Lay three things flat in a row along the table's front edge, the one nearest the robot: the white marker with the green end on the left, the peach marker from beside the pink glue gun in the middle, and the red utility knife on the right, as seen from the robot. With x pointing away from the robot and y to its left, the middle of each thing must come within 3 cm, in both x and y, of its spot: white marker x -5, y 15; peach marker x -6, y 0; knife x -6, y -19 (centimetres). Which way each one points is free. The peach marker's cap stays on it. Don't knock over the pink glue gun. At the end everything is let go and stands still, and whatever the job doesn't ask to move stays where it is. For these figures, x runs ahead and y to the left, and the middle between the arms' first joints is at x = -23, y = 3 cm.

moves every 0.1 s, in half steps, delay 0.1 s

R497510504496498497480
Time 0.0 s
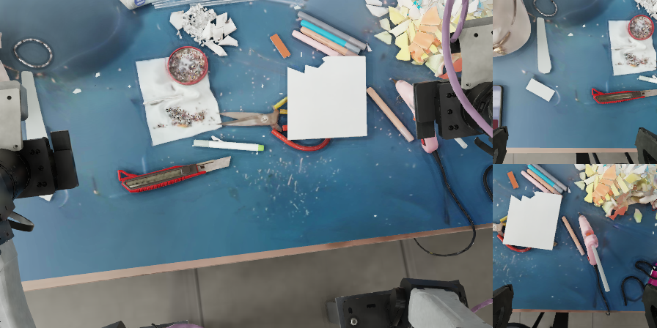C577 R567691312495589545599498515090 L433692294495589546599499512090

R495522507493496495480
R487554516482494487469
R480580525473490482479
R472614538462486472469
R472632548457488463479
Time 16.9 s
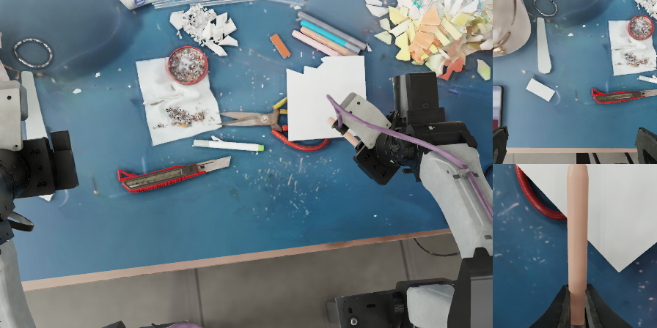C577 R549751308474594520565501576009 L433692294495589546599499512090

R499490506
R499494504
R500496502
R500496502
hold
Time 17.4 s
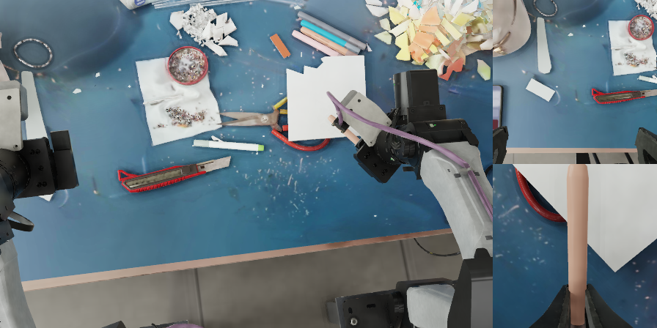C577 R549750308474594521565501576009 L433692294495589546599499512090

hold
R491498493502494500492
R482498485500488498492
R459502461497472495492
R441506438493458493492
R417512408490438486492
R405516384489424482492
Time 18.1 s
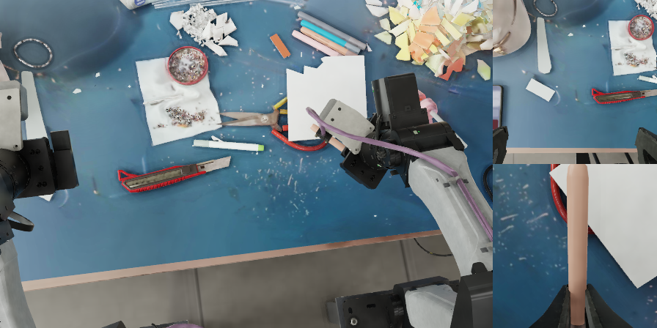C577 R538748303473595517549499587009 L433692294495589546599499512090

R402522373489420478492
R413526373490422476492
R432538392492434476492
R445548410493444479492
R468564444495462481492
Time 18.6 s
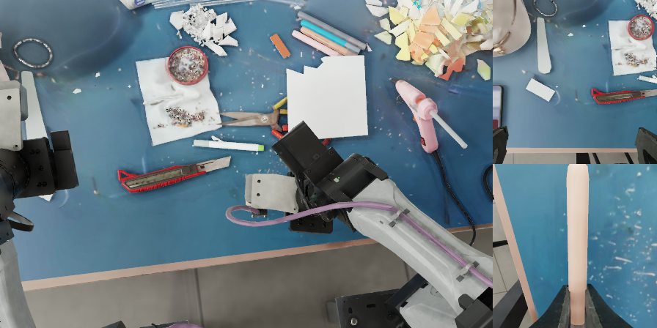C577 R517750280479598500498500600009 L433692294495589546599499512090

R483572467498474488492
R496570487501486492492
R503568494501492494492
R505556497501494496492
R504546499
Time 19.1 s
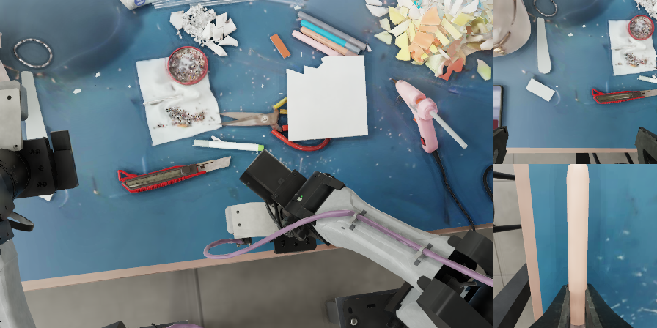C577 R514760276484599497489501599009 L433692294495589546599499512090

R507534497
R509526495
R511524494
R514524490497496495492
R516524490497496495492
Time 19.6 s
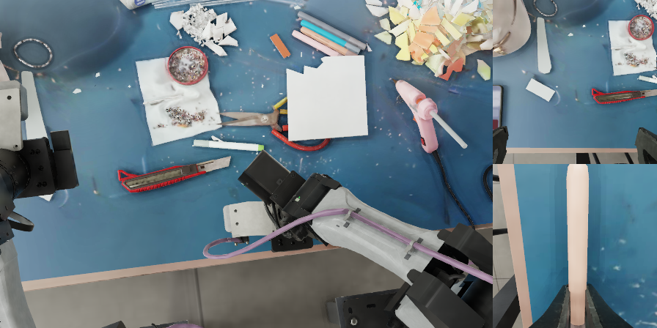C577 R513761277482598499489499599009 L433692294495589546599499512090

R516524488497496493492
R514518490497496495492
R507510495
R502504498
hold
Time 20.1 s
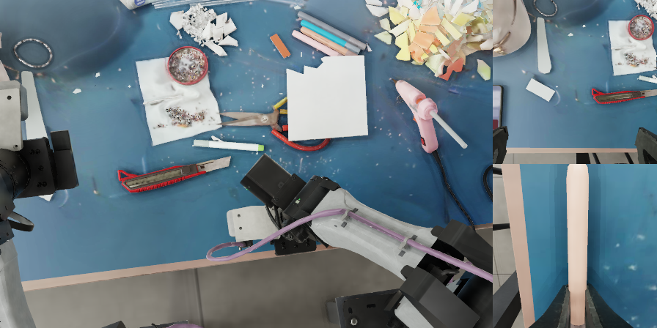C577 R515764276484599497486500599009 L433692294495589546599499512090

hold
hold
R502500500498502500524
R502500500498502500524
R500488498498502500518
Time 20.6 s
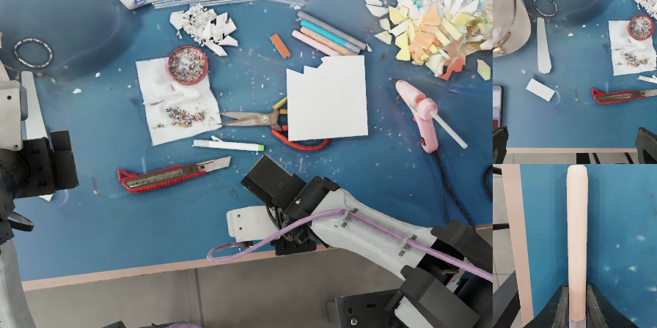C577 R515764276484599497486500599030 L433692294495589546599499512090

R500478498
R498448502
R495418507
R481402531504506503506
R476404547502510502506
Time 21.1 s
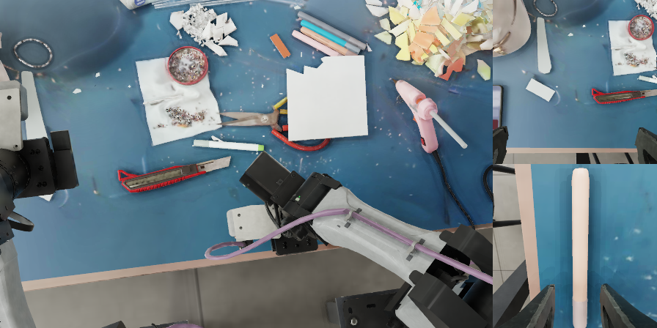C577 R514757277484599498486500599033 L433692294495589546599499512090

R474436577499516496500
R470464601497522493500
R466488612495524491500
R464492614497524491500
R464492604499522494500
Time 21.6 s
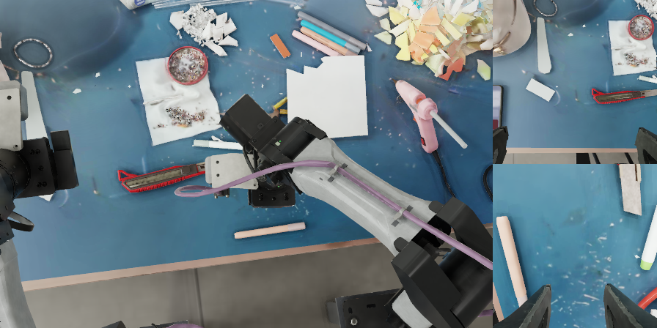C577 R505750297485599499498500600036 L433692294495589546599499512090

R467494592501520494500
R480510564499518494500
R489524543499514496500
R497524522499512496500
R498518516500510498500
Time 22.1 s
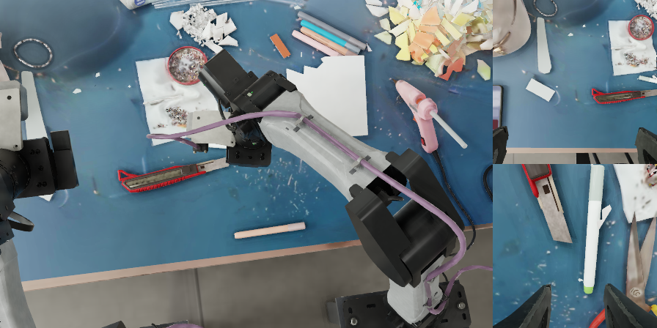C577 R500754309488599499505502600036 L433692294495589546599499512090

R496504516502508500500
R496498514504506501500
R498496512502506500500
R498496512502506500500
R498496512502506500500
R498496512502506500500
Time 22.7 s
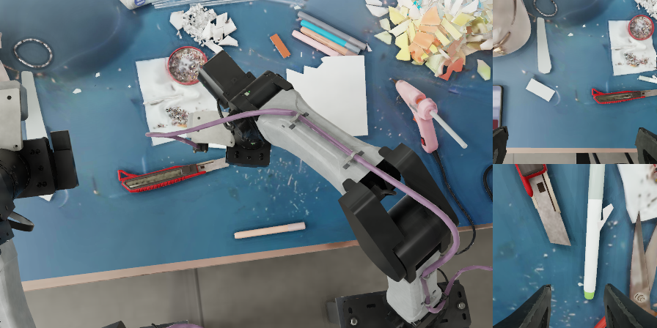C577 R500755309488599499506502600036 L433692294495589546599499512090

R498496512
R498496510
R499496506
hold
hold
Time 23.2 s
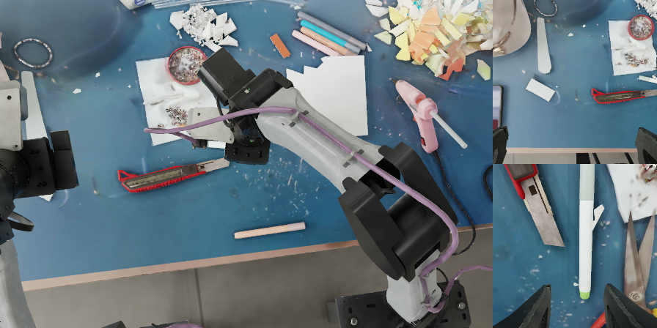C577 R499754310488599500509501600036 L433692294495589546599499512090

hold
R499516506
R498530512
R498532512500502500500
R498532510
R495526505
R496526501
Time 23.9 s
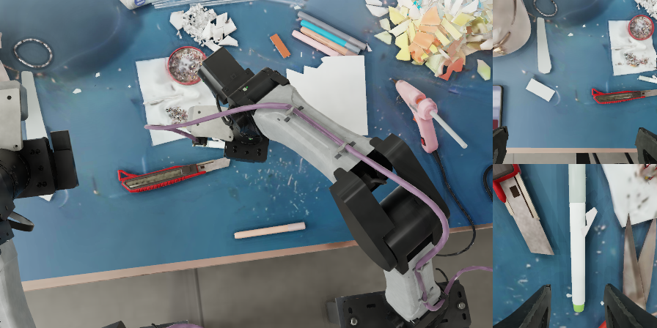C577 R499759313488599501510501600036 L433692294495589546599499512090

R499530496
R501530492
R504530490
R504532488
R504528488
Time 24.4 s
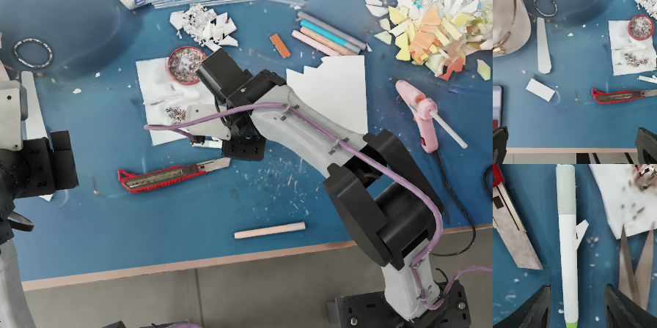C577 R498762314487599502510500599036 L433692294495589546599499512090

R506524487
R506518487
R506514487
R506514485
R506514485
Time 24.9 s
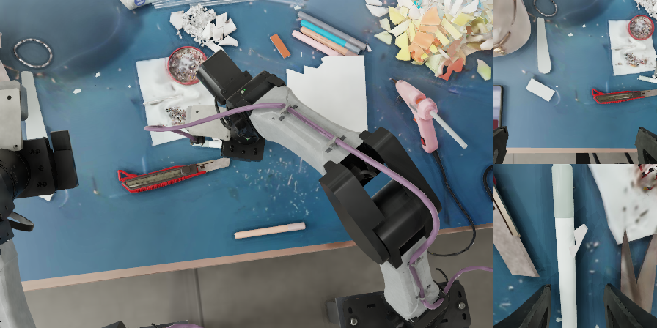C577 R498764314487599502510500599036 L433692294495589546599499512090

R506512487
R503506494
hold
hold
hold
R500500498500500500464
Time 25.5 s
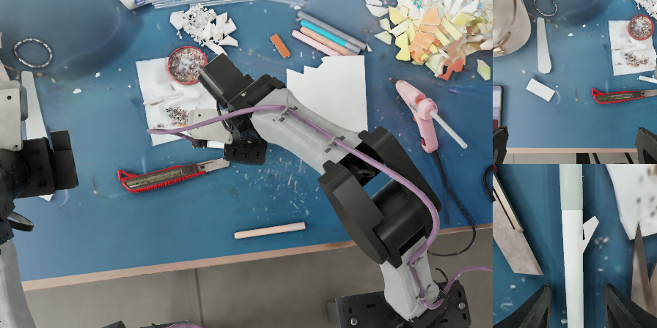C577 R499765313488599501510501599036 L433692294495589546599499512090

R500500498500500500464
R498500498500500500485
R498500500500500500492
R498500500500500500492
R498500500500500500492
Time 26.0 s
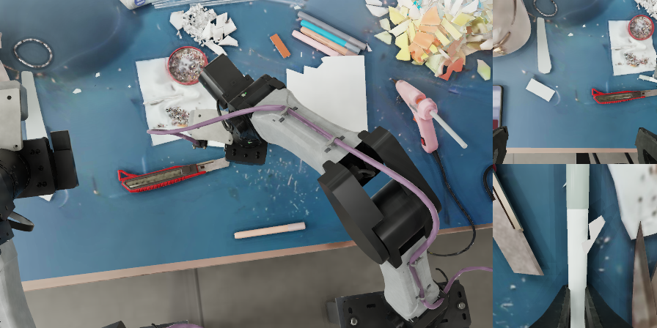C577 R499765313488599501510501599009 L433692294495589546599499512090

R498472500
R498446500
R498418500
R495394503
R493404505
R495426503505498505492
R498452498
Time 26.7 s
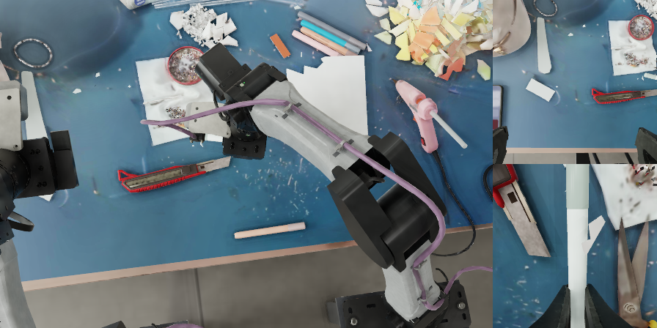C577 R498756313488599500511501599009 L432692294495589546599499512090

R500466498
R498468502
R495466503
R493468505505498505492
R493472507505498505492
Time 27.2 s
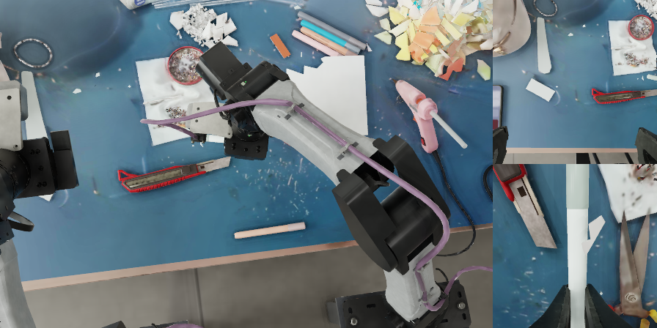C577 R499754312489599499511502599009 L432692294495589546599499512090

R493482505
R498496502
R500504498
R500504498
R500504500
R500504500
R498504500
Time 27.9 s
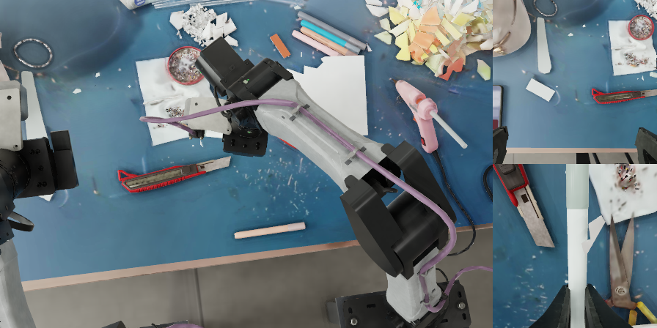C577 R498751313487599501510500599009 L432692294495589546599499512090

R500504500
R500504498
R500504500
R500504500
R496504489
R489504478498498500492
R475504450498492500492
R467504424498490498492
R454502392498486500492
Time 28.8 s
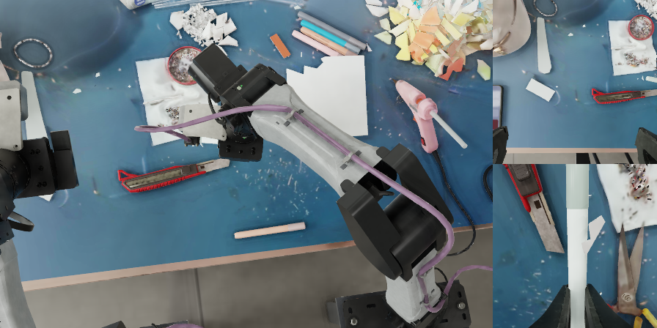C577 R495752307489599499504501600009 L432692294495589546599499512090

R444496376502484500492
R441494375504486503492
R440496381504488503492
R450514403504494503492
R462530421502498502492
